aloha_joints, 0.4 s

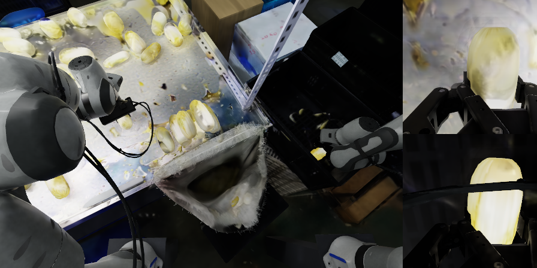R joints -16 54 -2 -128 -28 183 -109, 439 -467 -184, 0 0 -100, -86 -51 0, 54. L joints 8 28 3 -124 -4 151 -15, 553 474 24, 0 -1 -100, -50 87 0, 50. Camera 132 140 830, 38 -1 -92, -2 -100 0
[0.136, 0.487, 0.055, -2.161, -0.064, 2.639, -0.262, 0.57, -0.287, 0.939, -0.032, -2.241, -0.490, 3.186, -1.901, 0.61]

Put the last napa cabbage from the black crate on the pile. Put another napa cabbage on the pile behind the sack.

[0.133, 0.435, 0.060, -2.169, -0.058, 2.595, -0.266, 0.10, -0.307, 0.872, -0.017, -2.282, -0.498, 3.158, -1.904, 0.15]
